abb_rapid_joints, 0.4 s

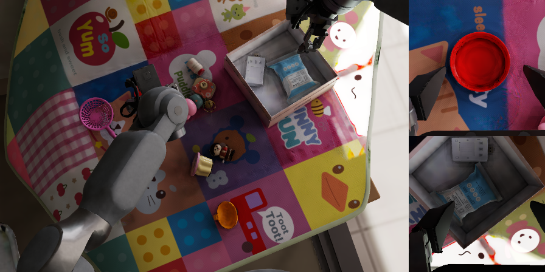R joints 50 49 -121 69 70 -19 -45, 579 -352 169, 13 19 -97, 87 -49 2, 81. L joints 11 -80 42 -63 -96 28 -57, 633 4 22, 50 -1 -87, 0 -100 1, 84. Camera 131 66 1280, 27 -11 -96, -38 -93 0
T_ROB_R: MoveAbsJ [49.5,48.5,-121.1,68.6,69.5,-19.0,-44.6], vmax, fine, tool0;
T_ROB_R: g_MoveTo 81.4;
T_ROB_L: MoveAbsJ [11.4,-79.9,42.3,-63.4,-96.5,28.0,-57.5], vmax, fine, tool0;
T_ROB_L: g_MoveTo 84.1;

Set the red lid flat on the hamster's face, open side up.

T_ROB_R: g_MoveTo 82.3;
T_ROB_L: MoveAbsJ [9.8,-80.3,45.4,-61.2,-97.7,26.5,-56.0], vmax, fine, tool0;
T_ROB_L: g_MoveTo 46.3;
